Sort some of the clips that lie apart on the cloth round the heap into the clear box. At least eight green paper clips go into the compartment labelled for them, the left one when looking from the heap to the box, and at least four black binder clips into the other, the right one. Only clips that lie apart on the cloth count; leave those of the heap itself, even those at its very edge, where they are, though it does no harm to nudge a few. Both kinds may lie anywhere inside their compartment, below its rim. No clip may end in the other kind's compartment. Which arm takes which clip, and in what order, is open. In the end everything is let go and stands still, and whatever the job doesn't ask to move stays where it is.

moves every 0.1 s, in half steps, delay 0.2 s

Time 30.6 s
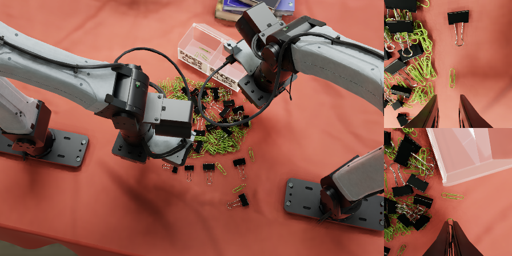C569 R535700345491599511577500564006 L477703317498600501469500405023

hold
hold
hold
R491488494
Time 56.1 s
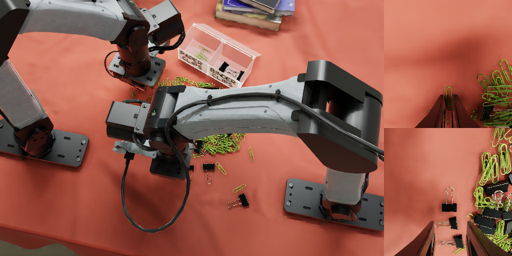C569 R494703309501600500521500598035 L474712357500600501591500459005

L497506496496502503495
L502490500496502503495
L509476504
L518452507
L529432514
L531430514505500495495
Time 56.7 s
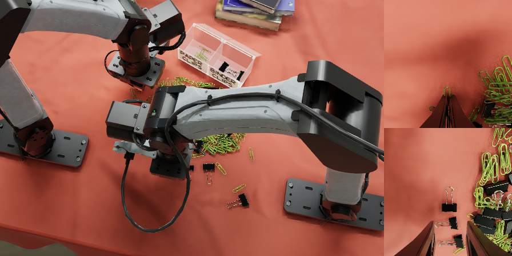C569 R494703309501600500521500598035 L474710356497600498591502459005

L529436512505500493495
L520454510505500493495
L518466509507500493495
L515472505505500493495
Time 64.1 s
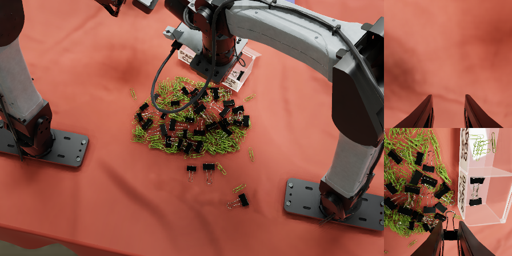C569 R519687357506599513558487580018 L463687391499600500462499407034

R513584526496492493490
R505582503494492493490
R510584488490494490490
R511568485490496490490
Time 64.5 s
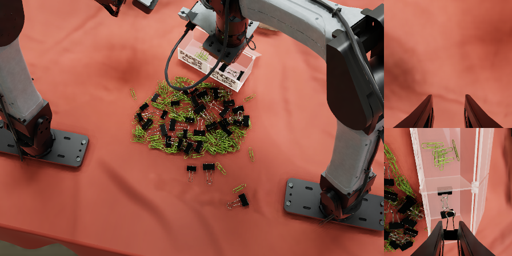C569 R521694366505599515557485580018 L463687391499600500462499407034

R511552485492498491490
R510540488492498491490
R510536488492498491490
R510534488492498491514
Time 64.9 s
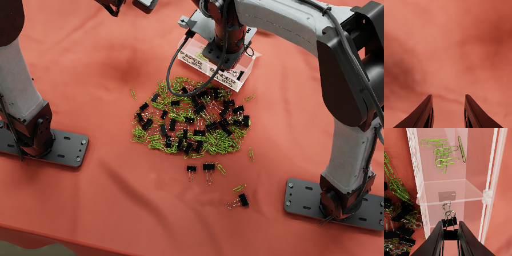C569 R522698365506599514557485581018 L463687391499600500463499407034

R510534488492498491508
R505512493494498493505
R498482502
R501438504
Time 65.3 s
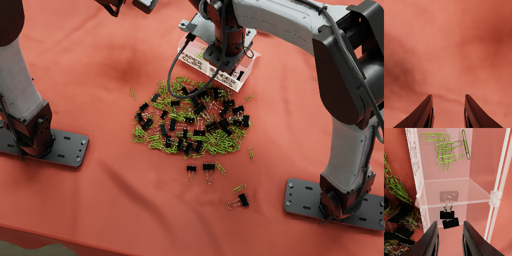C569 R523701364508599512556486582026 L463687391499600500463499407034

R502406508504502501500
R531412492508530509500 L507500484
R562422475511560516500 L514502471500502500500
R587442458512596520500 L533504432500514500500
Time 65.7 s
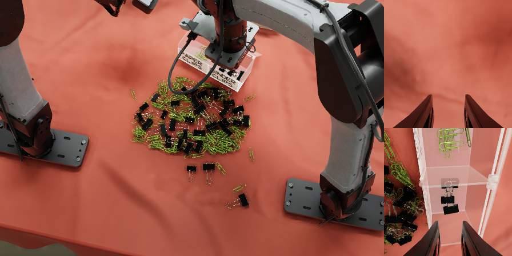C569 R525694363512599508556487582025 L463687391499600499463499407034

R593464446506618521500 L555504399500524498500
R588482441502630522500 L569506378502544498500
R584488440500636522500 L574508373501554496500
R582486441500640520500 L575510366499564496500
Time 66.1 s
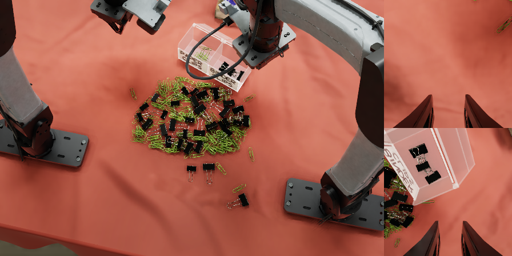C569 R541688356509599507590488543025 L469687375497600499451498413034

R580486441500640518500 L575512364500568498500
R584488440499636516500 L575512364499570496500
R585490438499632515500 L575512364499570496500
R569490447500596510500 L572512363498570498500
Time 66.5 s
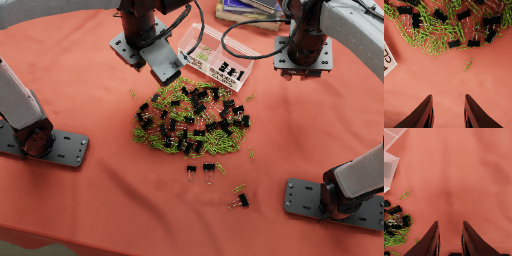C569 R560687346505600500594495467025 L483689349498600500419498442034

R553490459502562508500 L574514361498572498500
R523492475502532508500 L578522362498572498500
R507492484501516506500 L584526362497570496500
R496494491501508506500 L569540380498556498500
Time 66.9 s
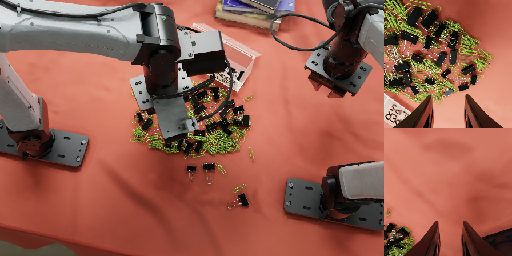C569 R569687341503600499579497439025 L491691328497600501404498473034

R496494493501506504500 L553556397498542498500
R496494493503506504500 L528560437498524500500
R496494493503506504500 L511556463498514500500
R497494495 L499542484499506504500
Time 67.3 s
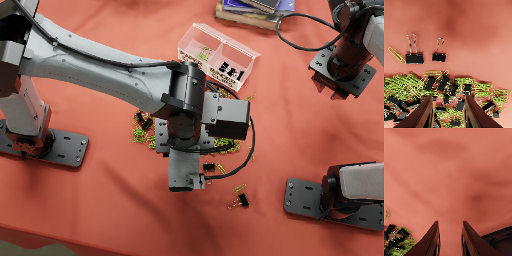C569 R569687340502600499578497438025 L500698311500600501400500498034

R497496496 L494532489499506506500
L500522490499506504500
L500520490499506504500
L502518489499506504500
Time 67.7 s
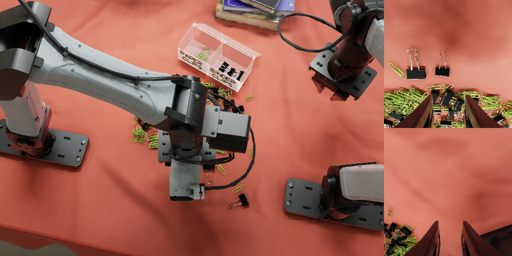C569 R568686340501600500577499436025 L500701311500600501400500498034

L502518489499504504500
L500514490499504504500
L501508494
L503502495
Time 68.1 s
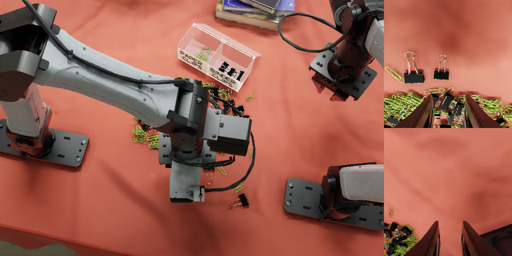C569 R568686340501600500576499436025 L500703310498600501400498499034

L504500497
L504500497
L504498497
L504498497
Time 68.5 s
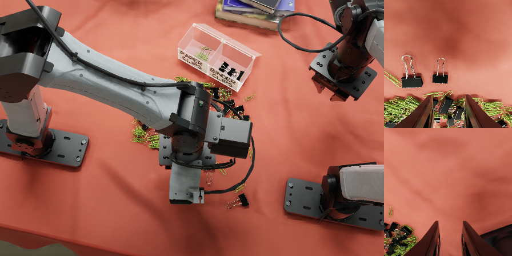C569 R568686340501600500576499436025 L499703310498600501400498501034

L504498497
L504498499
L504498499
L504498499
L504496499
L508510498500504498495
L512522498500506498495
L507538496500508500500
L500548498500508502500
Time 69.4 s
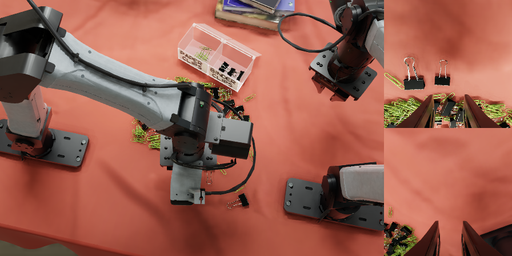C569 R568686340501600500576499436025 L501705309500600500400500502029

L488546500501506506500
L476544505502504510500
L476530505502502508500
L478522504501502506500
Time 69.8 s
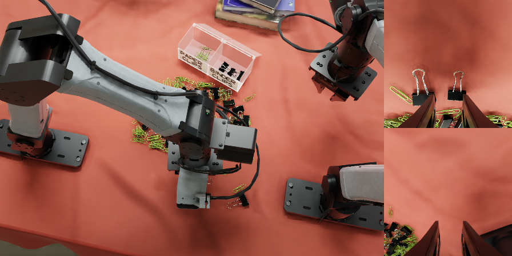C569 R568686340501600500576499436025 L504710308501600500400501504029

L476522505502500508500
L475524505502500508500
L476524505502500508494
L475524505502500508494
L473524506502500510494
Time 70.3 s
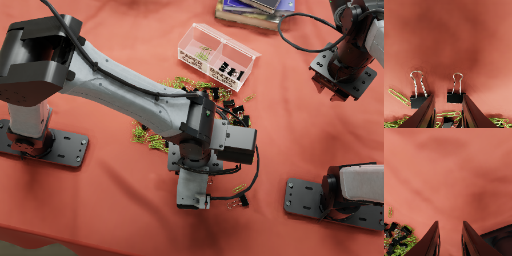C569 R568686340501600500576499436025 L505710308502600500400502505027

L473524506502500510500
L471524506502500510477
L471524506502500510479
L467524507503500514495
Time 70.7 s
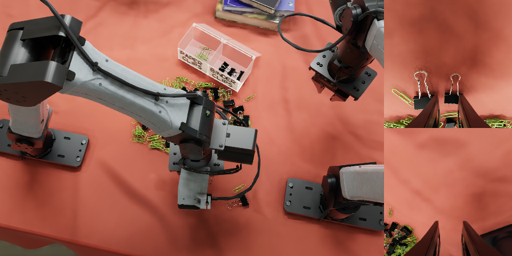C569 R568686340501600500576499436025 L506710308504600499400504505005

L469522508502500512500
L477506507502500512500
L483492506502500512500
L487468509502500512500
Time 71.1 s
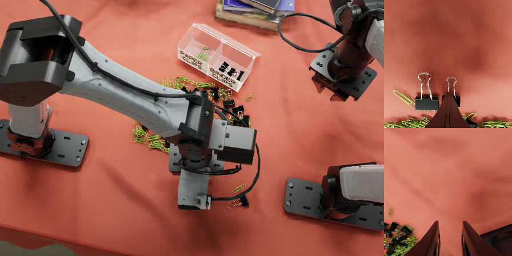C569 R568686340501600500576499436025 L504710308503600499400503505000

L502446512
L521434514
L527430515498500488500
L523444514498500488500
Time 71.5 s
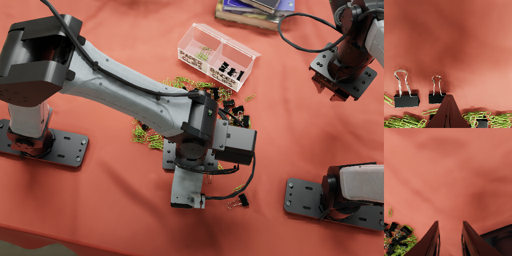C569 R568686340501600500576499436025 L501707309494600501400494506000

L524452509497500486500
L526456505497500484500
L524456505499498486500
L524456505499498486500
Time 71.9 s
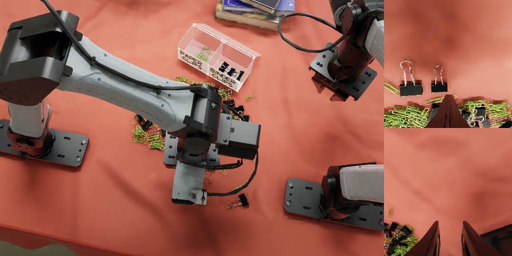C569 R568686340501600500576499436025 L501706310493600501400493507000

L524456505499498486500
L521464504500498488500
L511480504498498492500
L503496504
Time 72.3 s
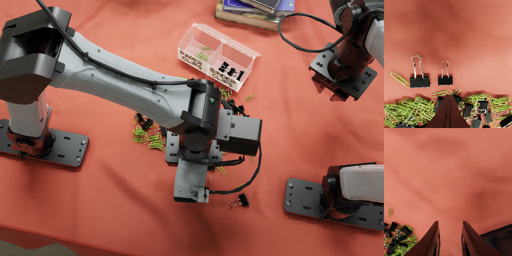C569 R568686340501600500576499436025 L504701310499600500400499506000

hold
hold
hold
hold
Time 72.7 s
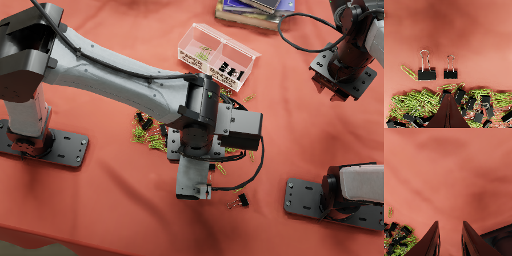C569 R568686340501600500576499436025 L504700310499600500400499505000

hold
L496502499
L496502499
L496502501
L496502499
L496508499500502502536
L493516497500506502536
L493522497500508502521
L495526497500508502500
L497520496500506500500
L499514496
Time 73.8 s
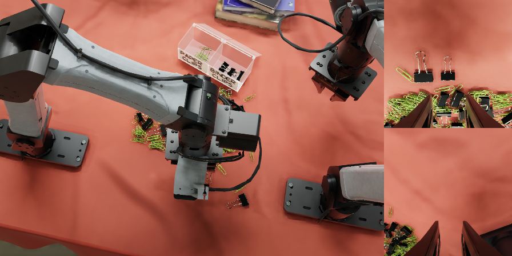C569 R568686340501600500576499436025 L503702311499600500400499508035

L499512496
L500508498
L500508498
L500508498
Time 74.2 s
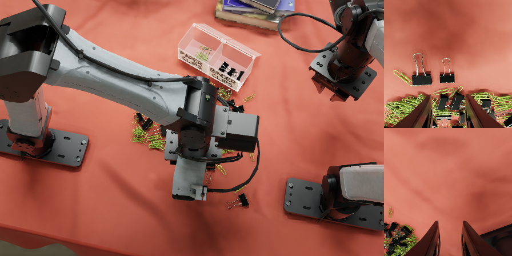C569 R568686340501600500576499436025 L503703311499600500400499509035

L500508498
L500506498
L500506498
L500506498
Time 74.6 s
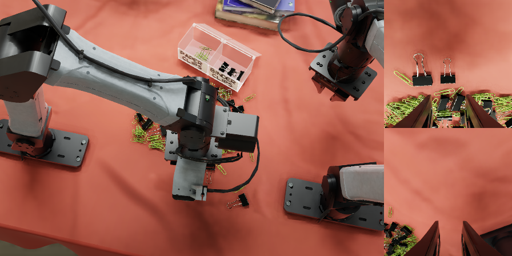C569 R568686340501600500576499436025 L503703311499600500400499509035

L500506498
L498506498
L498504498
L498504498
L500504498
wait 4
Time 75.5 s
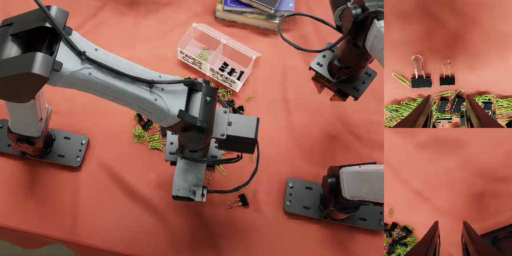C569 R568686340501600500576499436025 L503704310499600500400499509035

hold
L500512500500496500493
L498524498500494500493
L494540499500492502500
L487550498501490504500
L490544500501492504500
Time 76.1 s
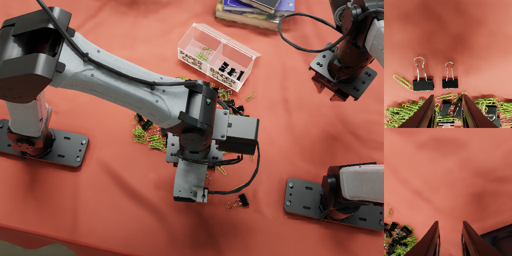C569 R568686340501600500576499436025 L503708310500600500400500508029

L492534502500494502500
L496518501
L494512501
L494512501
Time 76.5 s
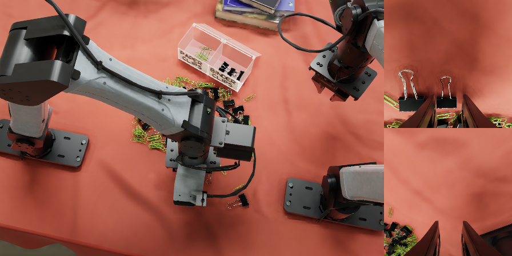C569 R568686340501600500576499436025 L503712310499600500400499507029

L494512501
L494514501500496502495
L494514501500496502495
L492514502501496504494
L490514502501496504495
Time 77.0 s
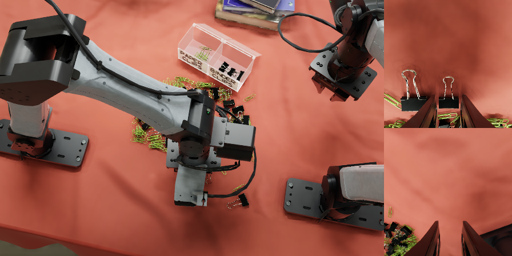C569 R568686340501600500576499436025 L503712310500600500400500506025

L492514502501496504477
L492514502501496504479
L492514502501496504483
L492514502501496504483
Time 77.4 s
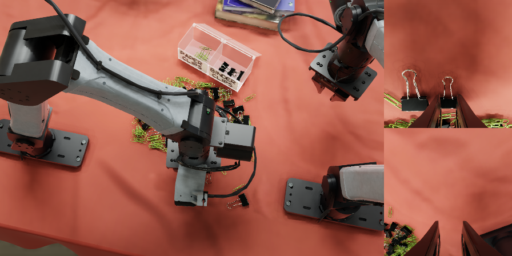C569 R568686340501600500576499436025 L503712310500600500400500506018

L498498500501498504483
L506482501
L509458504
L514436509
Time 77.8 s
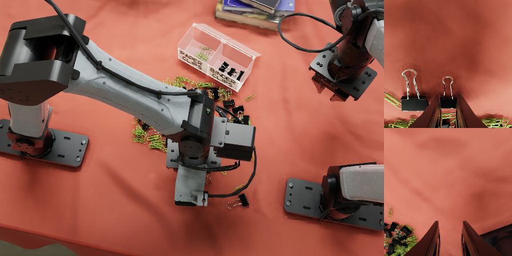C569 R568686340501600500576499436025 L503712310499600500400499506018

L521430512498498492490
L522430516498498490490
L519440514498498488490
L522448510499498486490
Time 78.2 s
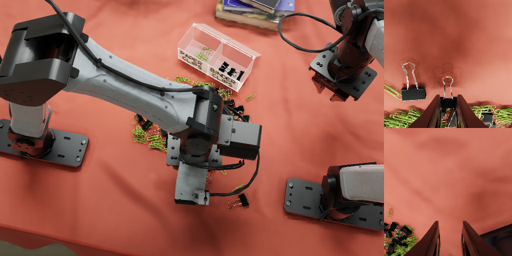C569 R568686340501600500576499436025 L501707310493600501400493505018

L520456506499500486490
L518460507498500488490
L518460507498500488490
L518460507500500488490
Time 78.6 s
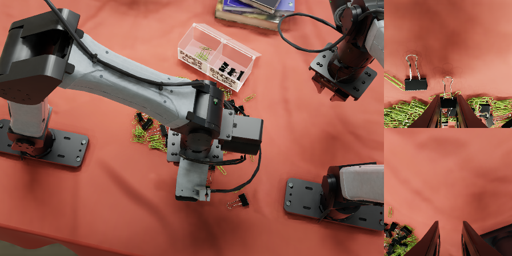C569 R568686340501600500576499436025 L502705311494600501400494505018

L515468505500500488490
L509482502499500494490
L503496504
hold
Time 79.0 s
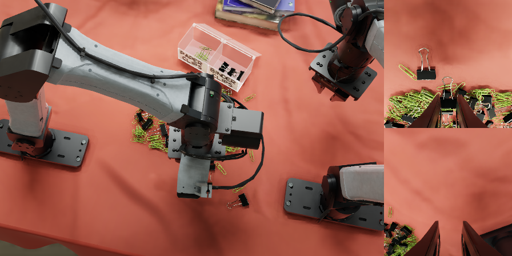C569 R568686340501600500576499436025 L504700311499600500400499505018

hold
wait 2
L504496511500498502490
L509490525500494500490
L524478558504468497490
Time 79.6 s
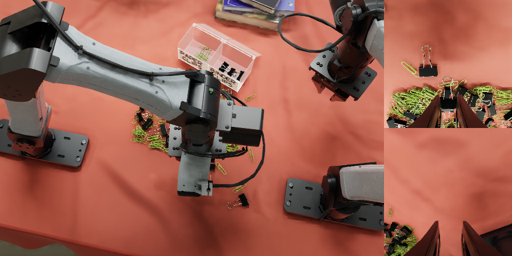C569 R568686339501600500576499436025 L504700312499600500400499505018

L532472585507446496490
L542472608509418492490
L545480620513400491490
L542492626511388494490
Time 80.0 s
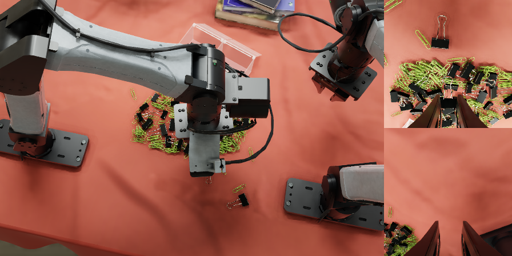C569 R568686339501600500576499436025 L511692327505600502403505476018

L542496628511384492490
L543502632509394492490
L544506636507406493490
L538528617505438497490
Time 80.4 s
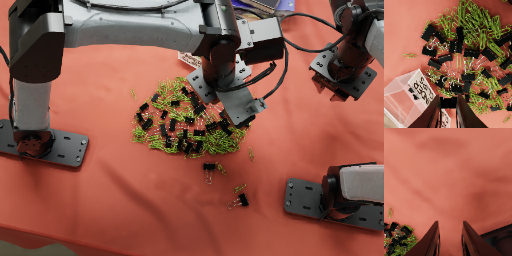C569 R568686339501600500576499436025 L519688349509599509430512429018

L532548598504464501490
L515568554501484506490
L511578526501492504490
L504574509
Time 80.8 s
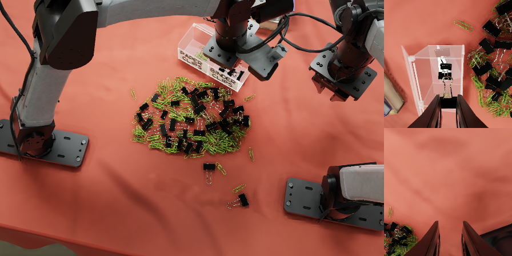C569 R568686339501600500576499436025 L523692363508599511446514417018

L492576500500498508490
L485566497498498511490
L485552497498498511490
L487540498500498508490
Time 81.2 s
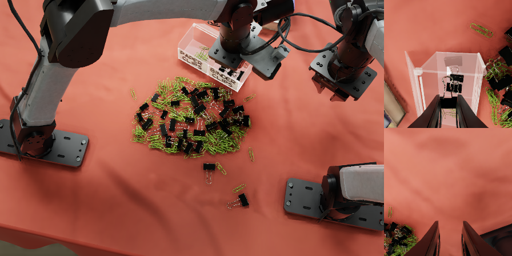C569 R568686339501600500576499436025 L526698364510599512447516417018

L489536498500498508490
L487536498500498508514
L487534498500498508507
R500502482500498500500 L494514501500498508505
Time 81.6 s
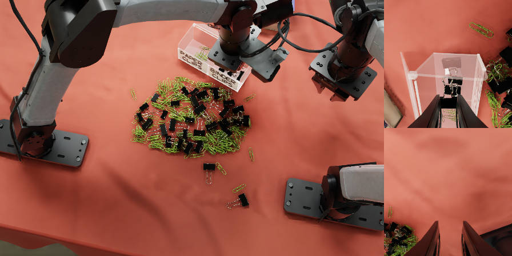C569 R568686339501600500576499436025 L525699364510599512447515417019

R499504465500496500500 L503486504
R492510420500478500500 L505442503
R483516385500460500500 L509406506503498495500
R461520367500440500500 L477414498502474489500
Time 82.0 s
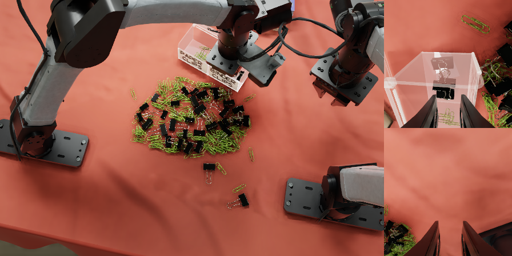C569 R568687334501600500578499437025 L523701364504599510446510416025

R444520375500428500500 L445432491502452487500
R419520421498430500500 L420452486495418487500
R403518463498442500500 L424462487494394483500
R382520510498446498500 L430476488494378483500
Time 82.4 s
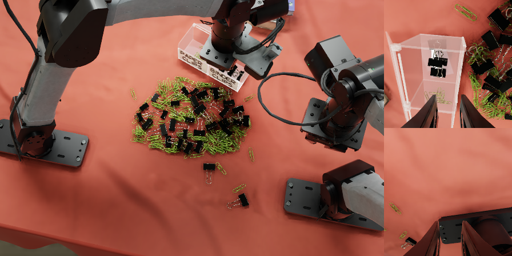C569 R556690311499600501598501480025 L513693362502600509468509406025

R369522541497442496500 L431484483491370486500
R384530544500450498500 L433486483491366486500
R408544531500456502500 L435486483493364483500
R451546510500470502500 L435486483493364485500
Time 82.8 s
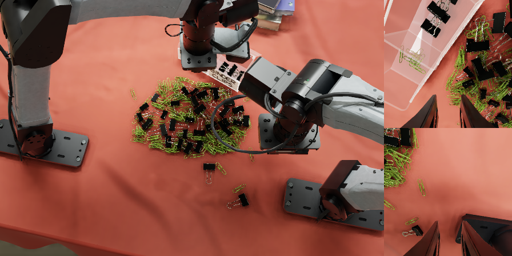C569 R539695315502600498600498506025 L502694360499600507520507402025

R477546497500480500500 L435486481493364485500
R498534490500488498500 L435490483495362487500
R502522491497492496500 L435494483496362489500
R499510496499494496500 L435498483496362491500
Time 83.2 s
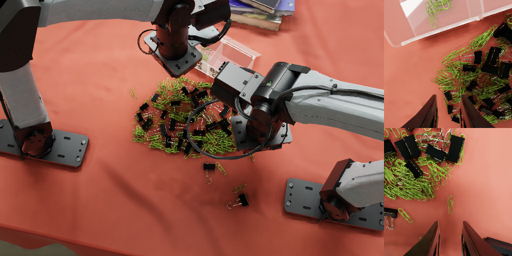C569 R533702316500600500599500517025 L490695357498600504576504435025

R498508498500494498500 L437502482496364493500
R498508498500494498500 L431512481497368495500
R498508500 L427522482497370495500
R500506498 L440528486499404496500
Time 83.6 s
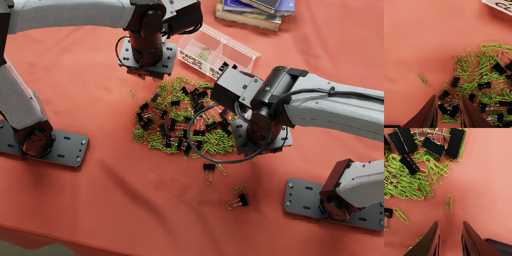C569 R533702316500600500598500518025 L478698353497600500600503496025

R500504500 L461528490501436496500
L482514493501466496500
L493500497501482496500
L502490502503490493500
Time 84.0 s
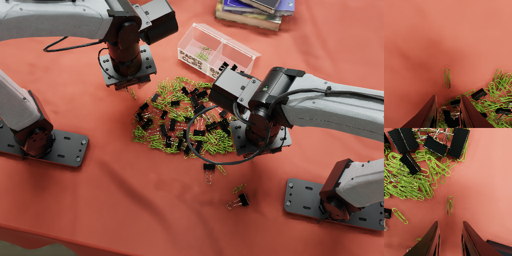C569 R533703316501600499598499520025 L469704351496600498594505535025

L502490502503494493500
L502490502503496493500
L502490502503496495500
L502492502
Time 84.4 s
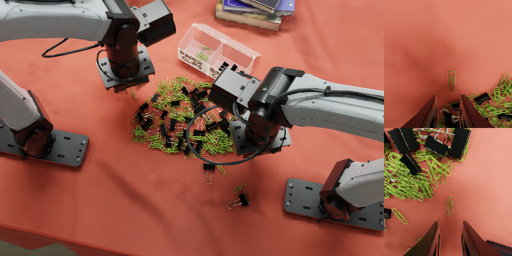C569 R533703316501600499598499520025 L469704351497600498593504538025

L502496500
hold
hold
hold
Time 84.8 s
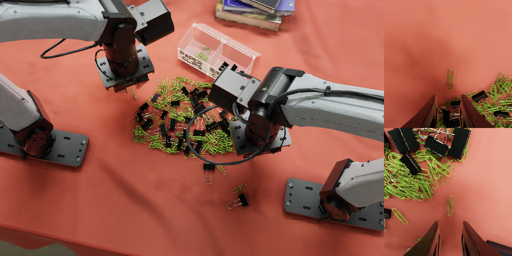C569 R533703316501600499598499520025 L469703351498600499592502539025

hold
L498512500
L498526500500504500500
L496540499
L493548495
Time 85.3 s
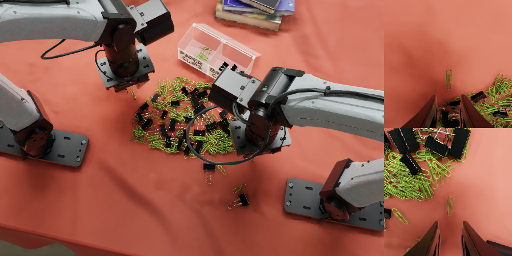C569 R533703316501600499598499520025 L470704351500600500592500540025

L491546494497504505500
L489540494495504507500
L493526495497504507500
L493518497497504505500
